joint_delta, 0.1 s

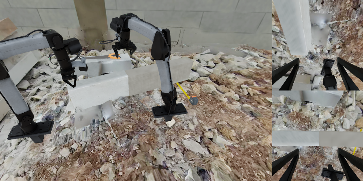R joints 39 110 121 -86 7 22, 328 -164 345, 29 7 -96, 26 -97 1, 98. L joints -60 93 94 -87 0 17, 147 148 307, 3 -5 -100, -97 -23 -1, 98. Camera -553 -90 783, 75 -13 -65, -18 -98 0

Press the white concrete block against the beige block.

R519432454519529527501 L475466490482499464501
